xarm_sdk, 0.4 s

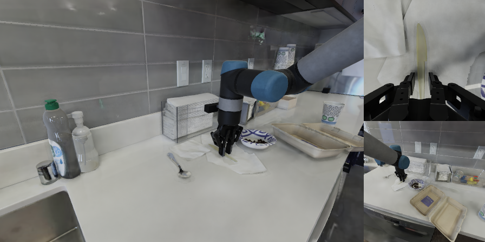R 562 19 21, 0 0 -100, -14 -99 0, 24. Camera 228 491 341, 73 -59 -35, -63 -78 0
arm.set_servo_cartesian([561.6, 19.3, 21.3, 180.0, -0.3, -8.1])
arm.set_gripper_position(239)

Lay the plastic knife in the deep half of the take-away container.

arm.set_servo_cartesian([561.4, 19.4, 21.3, 180.0, -0.3, -8.1])
arm.set_gripper_position(0)
